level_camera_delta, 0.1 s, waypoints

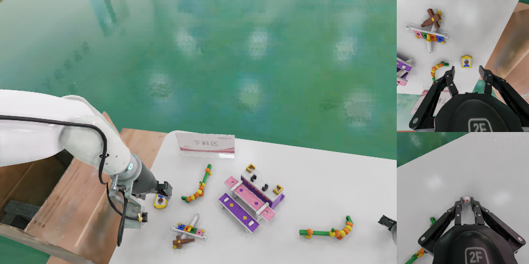R 449 695 203, 41 81 42, 70 2 -72, 25. L -203 653 306, 1 99 17, -100 0 6, 69. Camera 719, -9 76 64, 99 12 0

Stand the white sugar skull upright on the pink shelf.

R500495500500500500480 L500500500500501500501
